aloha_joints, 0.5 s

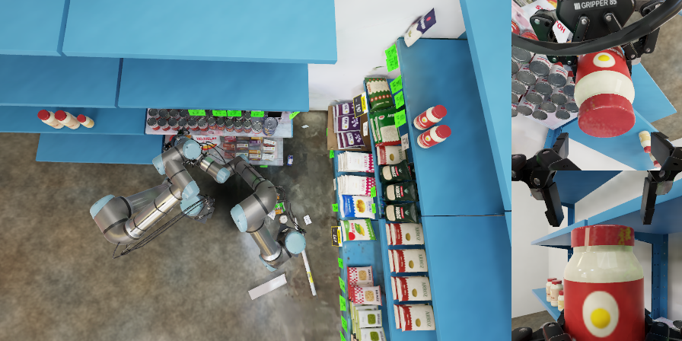R joints 145 -50 96 -226 -70 -180, 276 474 231, 26 97 -1, 97 -26 0, 70. L joints 56 -133 110 -56 -51 -106, 275 481 333, 23 60 -76, -93 36 0, 87. Camera -18 -3 1656, 21 2 -98, 33 -94 5
[0.981, -2.325, 1.916, -0.981, -0.891, -1.855, 0.99, 2.524, -0.879, 1.683, -3.941, -1.215, -3.140, 0.80]

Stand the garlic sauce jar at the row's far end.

[0.981, -2.325, 1.916, -0.981, -0.891, -1.855, 1.00, 2.533, -0.887, 1.654, -3.905, -1.224, -3.140, 0.34]
